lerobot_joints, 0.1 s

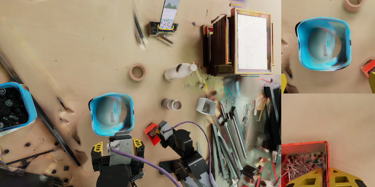R joints 18 70 33 -28 -12 -13, 237 -37 55, 33 33 -89, 56 -82 -9, 4. L joints 12 78 97 -82 6 10, 280 194 300, 46 -1 -89, 1 -100 2, 93. Camera 442 216 723, -1 -23 -97, -2 -97 23
{"right_j1.pos": 18.3, "right_j2.pos": 70.0, "right_j3.pos": 33.3, "right_j4.pos": -28.2, "right_j5.pos": -12.3, "right_j6.pos": -12.5, "right_grip.pos": 4, "left_j1.pos": 12.5, "left_j2.pos": 77.8, "left_j3.pos": 96.6, "left_j4.pos": -82.1, "left_j5.pos": 6.4, "left_j6.pos": 10.4, "left_grip.pos": 100}

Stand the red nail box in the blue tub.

{"right_j1.pos": 18.9, "right_j2.pos": 68.3, "right_j3.pos": 40.1, "right_j4.pos": -37.0, "right_j5.pos": -11.0, "right_j6.pos": -12.4, "right_grip.pos": 0, "left_j1.pos": 12.5, "left_j2.pos": 77.8, "left_j3.pos": 96.6, "left_j4.pos": -82.1, "left_j5.pos": 6.4, "left_j6.pos": 10.4, "left_grip.pos": 100}
